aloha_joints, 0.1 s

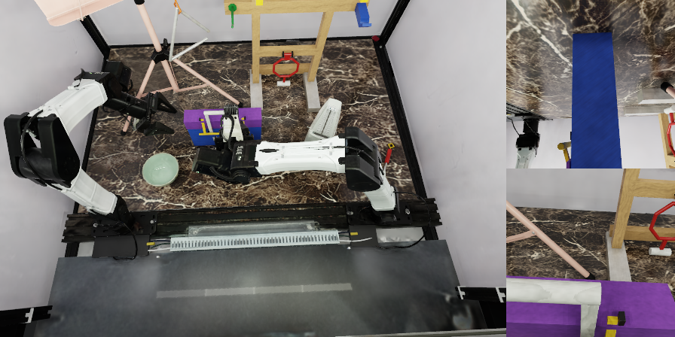R joints 83 123 104 -48 71 63, 234 35 193, 95 -2 -31, -1 -100 5, 32. L joints -6 95 68 -57 47 -98, 294 241 131, -1 -74 -68, 100 -3 1, 70. Camera -189 -3 878, 38 -1 -92, -4 -100 -1
[-0.106, 1.660, 1.190, -0.989, 0.813, -1.704, 0.73, 1.456, 2.144, 1.809, -0.831, 1.243, 1.096, 0.34]

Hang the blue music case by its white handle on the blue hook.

[-0.106, 1.660, 1.190, -0.989, 0.813, -1.704, 0.73, 1.422, 2.095, 1.737, -0.669, 1.200, 0.989, 0.35]
